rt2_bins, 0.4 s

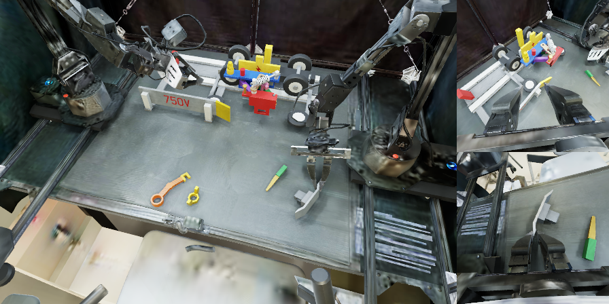R -134 -296 26, -78 -14 -61, 1 97 -23, 5. L 50 96 181, 58 -59 -57, -71 -71 0, 45. Camera -563 -161 708, 57 15 -81, 25 -97 -1

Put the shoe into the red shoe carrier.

0 153 163 146 135 98 77 255 128 128 128 128 128 128 62
